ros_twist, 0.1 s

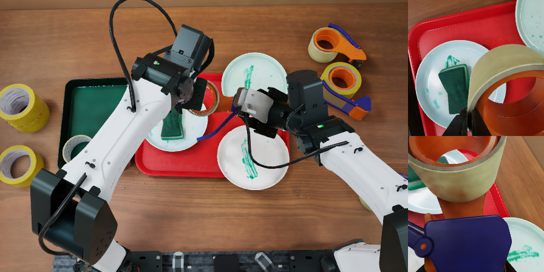R 355 -47 151, 46 65 -60, 89 -31 34, 40. L 372 93 189, 37 -2 -93, -22 -97 -7, 5. Camera 27 36 890, 33 1 -94, 0 -100 -2

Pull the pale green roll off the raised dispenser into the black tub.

right_twist: {linear: {x: 0.001, y: 0.002, z: 0.006}, angular: {x: 0.00, y: 0.00, z: 0.00}}
right_gripper: {position: 0.000}
left_twist: {linear: {x: 0.002, y: -0.001, z: -0.006}, angular: {x: -0.02, y: 0.03, z: -0.01}}
left_gripper: {position: 0.000}
